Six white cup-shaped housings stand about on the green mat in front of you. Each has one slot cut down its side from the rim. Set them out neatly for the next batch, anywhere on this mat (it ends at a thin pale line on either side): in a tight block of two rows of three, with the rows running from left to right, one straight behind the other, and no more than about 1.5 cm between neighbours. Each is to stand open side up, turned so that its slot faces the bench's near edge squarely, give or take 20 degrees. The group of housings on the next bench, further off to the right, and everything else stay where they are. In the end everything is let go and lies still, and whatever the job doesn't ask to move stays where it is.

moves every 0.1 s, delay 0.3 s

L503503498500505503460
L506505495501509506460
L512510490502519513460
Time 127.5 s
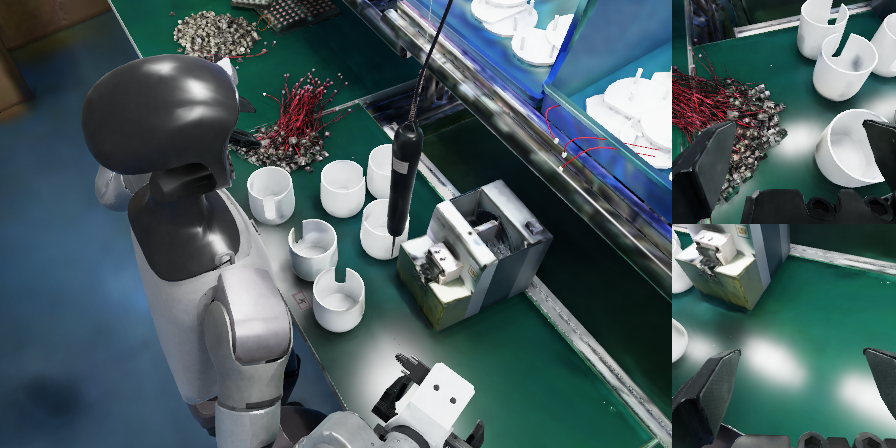C552 R531665317549558565577506437081e477663286 L464668437582557512517497401082e412666404

L516514485501527519472
L518518482502533523485e500460532
L518520480503536525495e507455534
L518518479505536523500
L517516481507533520500
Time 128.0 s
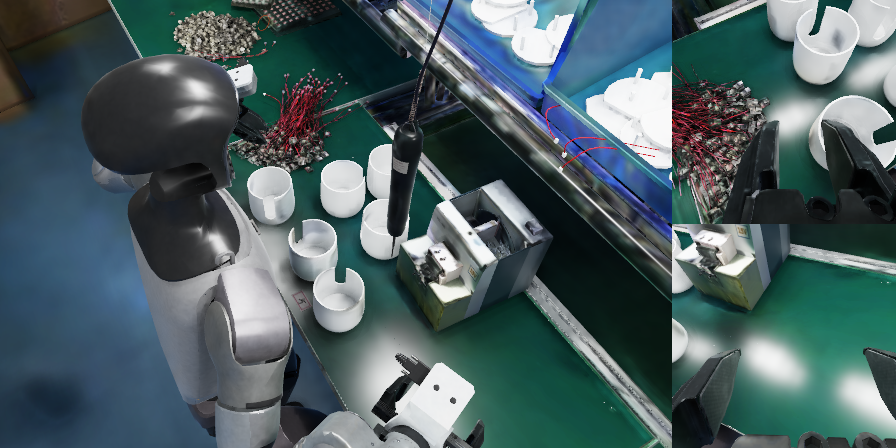C552 R531665317549558565577506437081e477663286 L470672433567573492487501401022e413658412

L511513486506525515500
L506510489504518511500
L503506495502509505500
L502501498501504501500e502491502
L502499501e500494500
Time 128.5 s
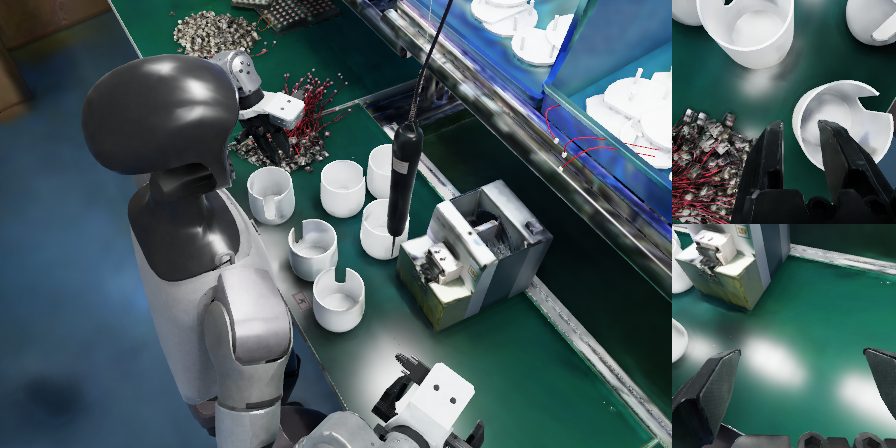C552 R531665317549558565577506437081e477663286 L476679425534591475443499418021e418643423

L503496502
L504494503
L503494503
L503496502
L502498501
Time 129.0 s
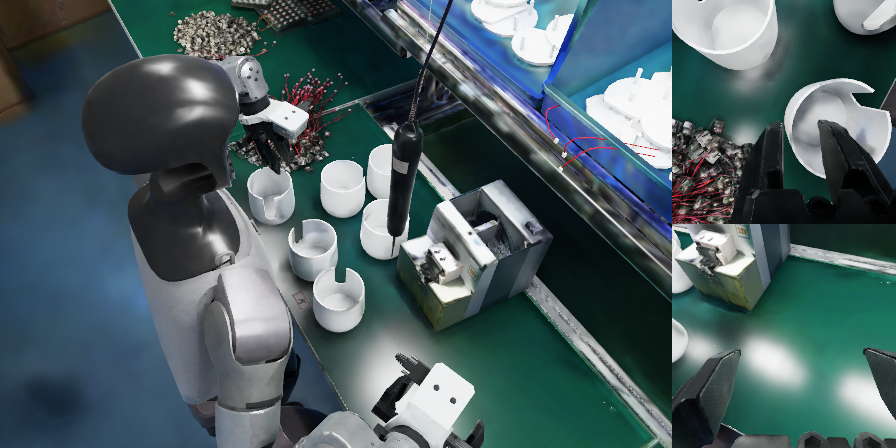C552 R531665317549558565577506437081e477663286 L476680424531591474441497420021e419641424

hold
hold
hold
R499501503497494499460 L500506500
R498502507494488497460 L501512500
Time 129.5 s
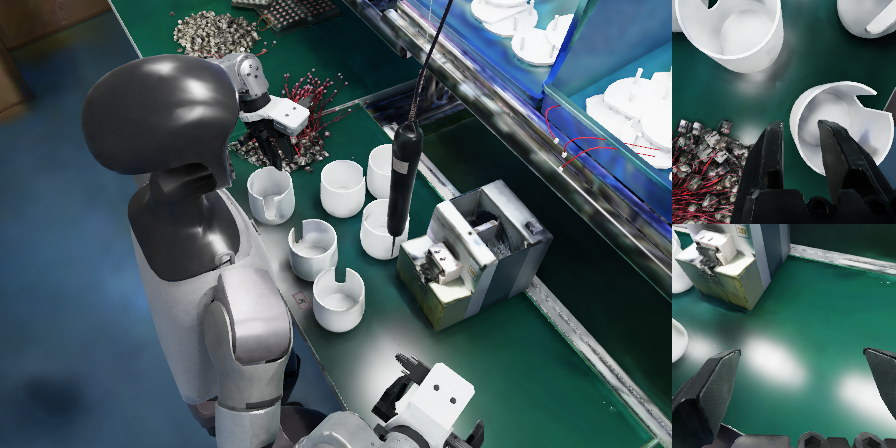C552 R531665317549558565577506437081e478663286 L476679424532591475440499420021e420641424

R494504514491475499460 L501520500
R490505519490465502473 L500524500
R484505524489457504486e517469484 L500521500
R479505526490454504500e520467487 L499517500
R474504528491453502500 L499510500500500501479
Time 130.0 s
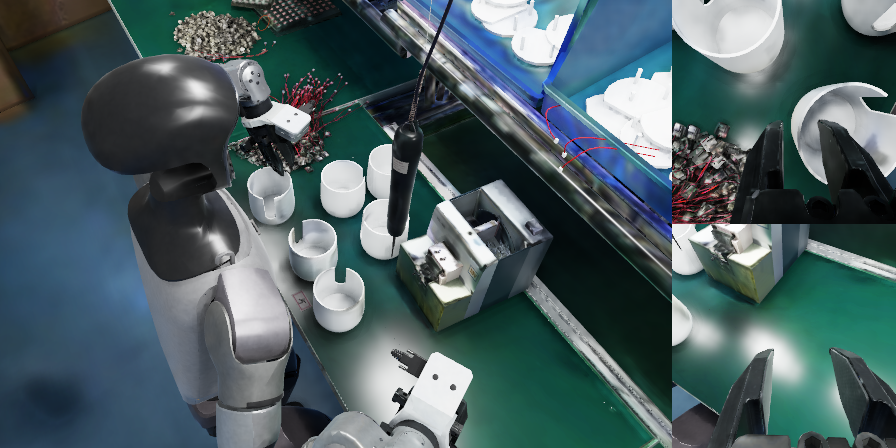C552 R530666321533564570590500457026e480659284 L477684424533591474441499420021e420642424

R473503529492455500500 L500506500500500501479
R468505531491456499500 L500503499500500501492
R465507533491458498500 L499503499500500501494
R461512537492462498500e530472508 L499497496500505501494
R459516539493465498500e534467514 L499491493500511501494
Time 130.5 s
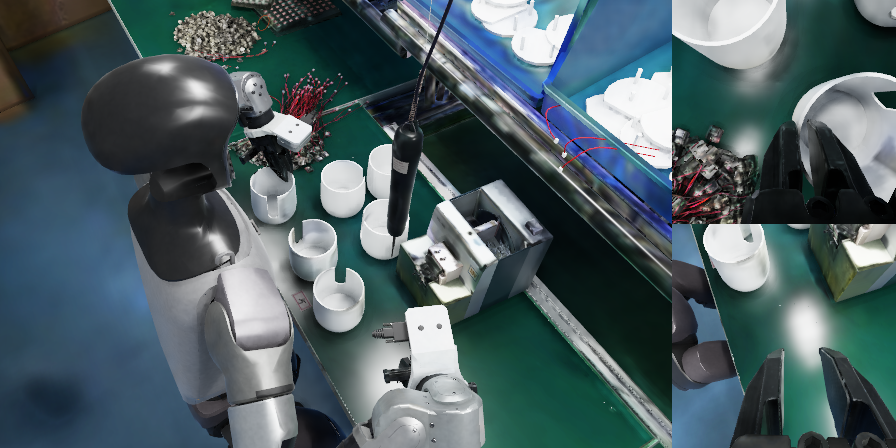C552 R519668333485576563597499525023e491647282 L477688425533591474440499420007e420643424

R456518539496465500500 L501483486500525500494
R455519538497465502500 L504476482500535499494
R457521530496465503500 L503480479500545499494
R463522522494466501500 L499488476499551501494
R475518512494474500500 L493501478499551502494e521499508
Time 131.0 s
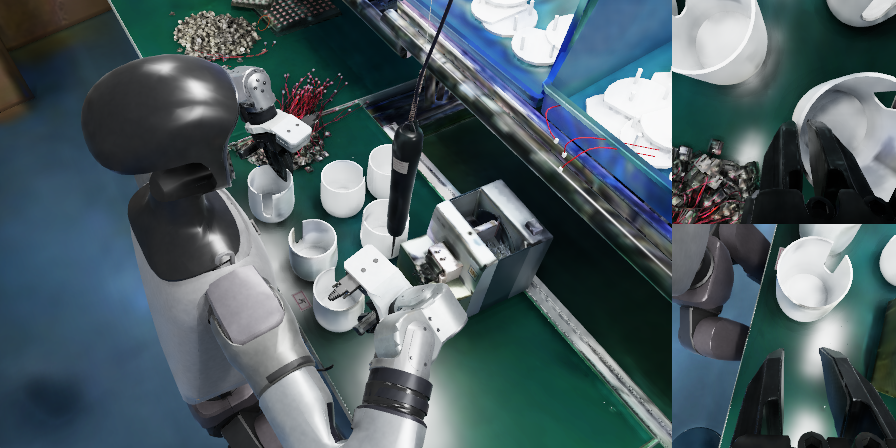C552 R503672351461582541566495575023e507639290 L478682421526591468422500437007e422641425

R485512508495481498500e517499528 L488511480500548504494e521508507
R495506503497491498500e509490513 L486519484499536505494
R498502502499496499500 L489519488499525503494
L493513495500512502494
R501498502 L497505497500505501494
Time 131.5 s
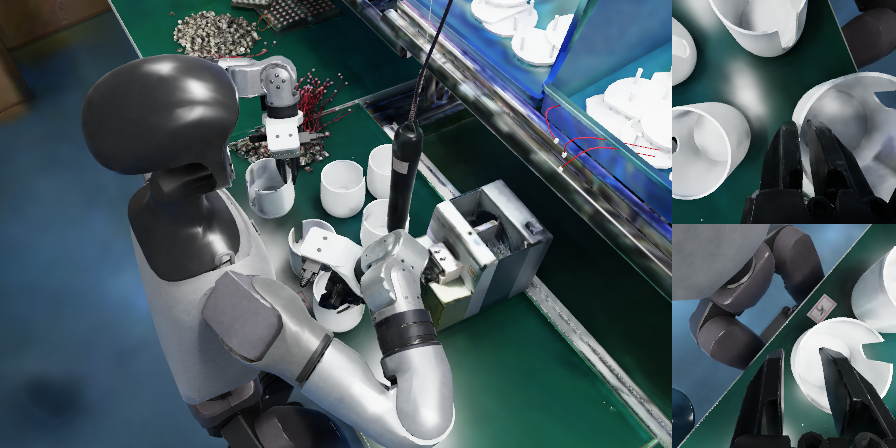C552 R492678358450585518533499594023e519644305 L478680411499591459400501504007e430639428

R501498502
R501497502
R501498502
R501499502
R501499501
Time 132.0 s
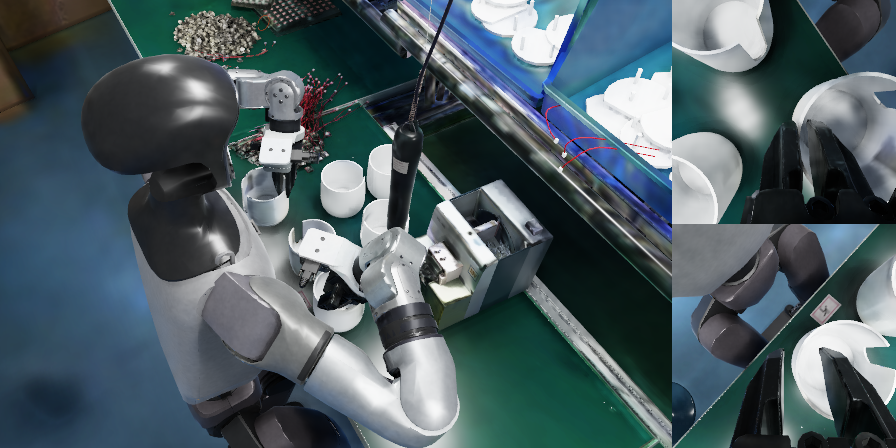C552 R491679358449584517533501594023e520643306 L476684410493591460401499513007e432642429

hold
hold
R501506499 L501503501
R501512497 L501506502
R501520497 L500509503
R502524498 L500510502e501494501
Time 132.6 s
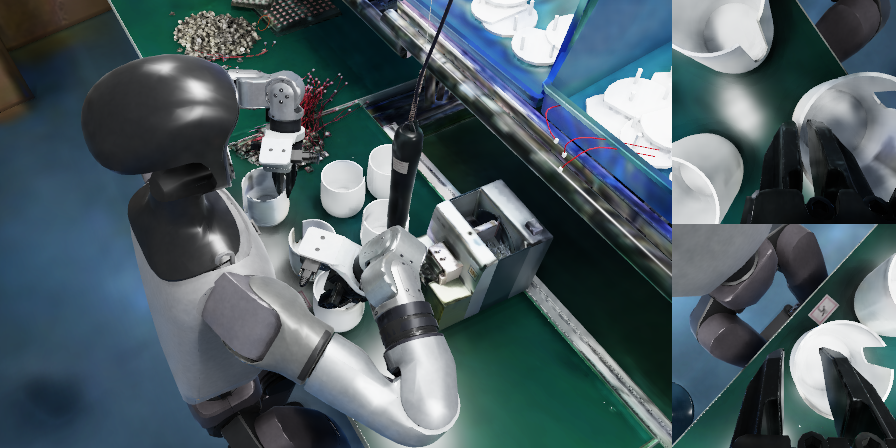C552 R491679358449584517532500595023e519643305 L476684410493591459401499514007e432642429

R501521499500500499495 L500509501e501490501
R501516499500499499495e499500499 L499507500
R500510499500499499480e501497500 L498504498498500500514
R500506498499499500482 L499501500499500500513
R499503498499500500495 L499500501499500500510
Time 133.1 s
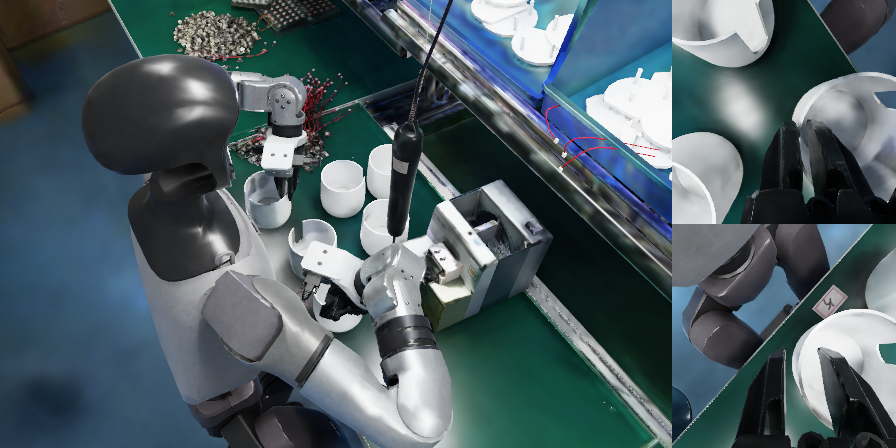C552 R492687358449584518534500594018e518645304 L477687411493591460401499514007e433641429

R499503499499500500495 L499499501e501489501
R503495494499498500495 L500493500e501485501
R508488490499497500495 L499488499
R520476478500489501495 L497483496497500501500
R529468471501482501495 L498478495496500501500
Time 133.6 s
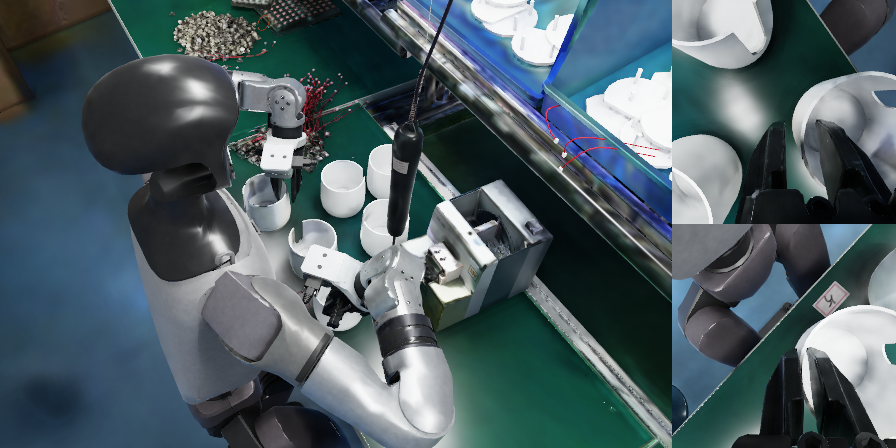C552 R492687357450585518532499595006e518643303 L477686411494592460401500515019e433639429

R534473466502477501495 L506474483492498501500
R533481466502474500495e501470499 L515472470488497501500
R532498468502472500495 L524478455486495501500
R528512467499470502495 L529485447486494502500e534511505
R516522475498475505495 L525494456491495503500e533508503
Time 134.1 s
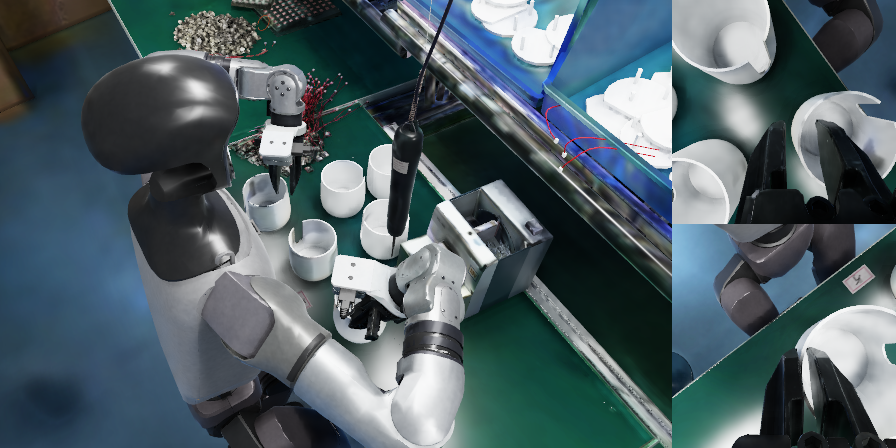C552 R505677345448586505508499600006e518636301 L479677405493587452401500514019e436636430

R511520483498480503495 L518501470495496505500
R504513491498490502495 L508504485498497504500
R503505495499495500495 L504502495
R502501497
hold
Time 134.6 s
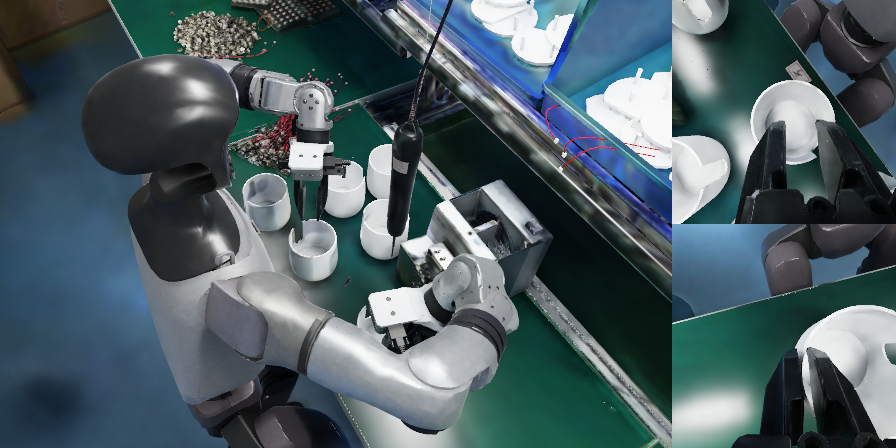C552 R513683337448584487473498596006e521631307 L489674388494580440400499509019e446640431

hold
hold
hold
hold
hold
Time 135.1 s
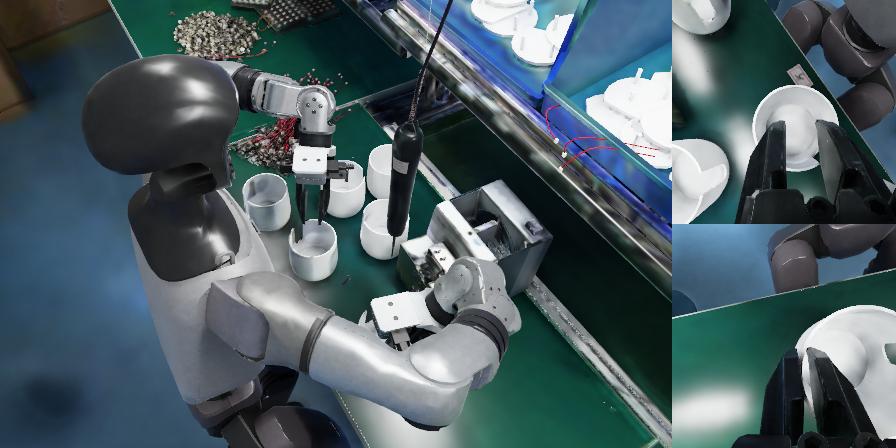C552 R514683337448584486473499596006e522631308 L489674388494580440400499509019e448641431

R500503501 L508504495498504500500
R500507501 L515509490496509500500
R500510501 L520512488496511500500
R501511500 L521513489497510500500
R501509500e502496506 L514509494499506500500e519499495
R501506500e503492507 L506505499e508491499
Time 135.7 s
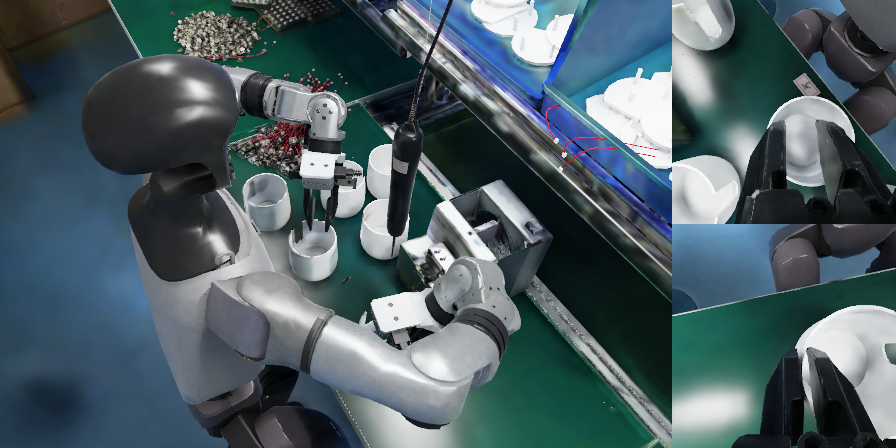C552 R514685337448584485472499596006e522631309 L493676384488577437401499517019e453643430

R499504497498500500514 L499502501
R497504497498501501513 L498501499
R499502499499500500509
hold
hold
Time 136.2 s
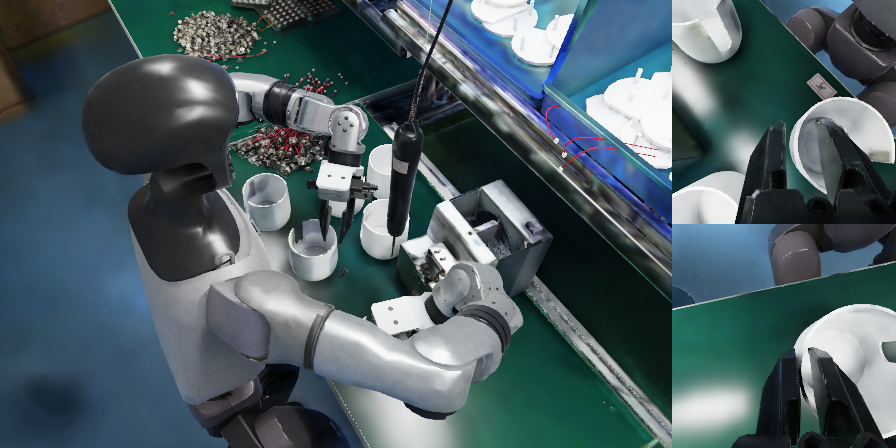C552 R514687337449585485472500596017e523630310 L497678383485576437403499522019e459644428

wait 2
R500499500
R500493500
R500488500
R500486499501507501500 Le501491501
R500487499501513501500e495483493 Le501489501
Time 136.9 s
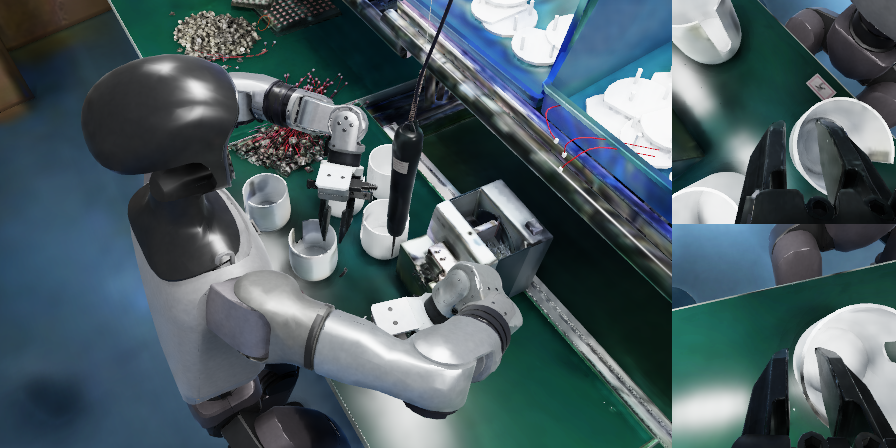C552 R515687337450585485472500596017e522629310 L497678383485576437403499523019e459643428

R502486501500527499500e490479484 L499502499
R502487502500537499500 L498503499
R501491505500547499500
R503492512500550497500
R503496515498552497500
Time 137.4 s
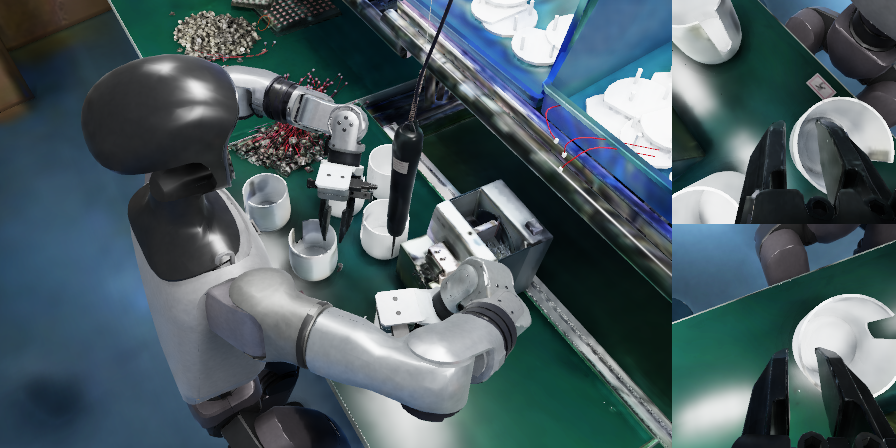C552 R516680337451587499499500600017e519623305 L496678383485576437403499523019e459641429

R503499515497552497500 Le501491501
R502502513496553498500 Le501490501
R502503511495553498500
R503503507493553499500
R505502504491552499500
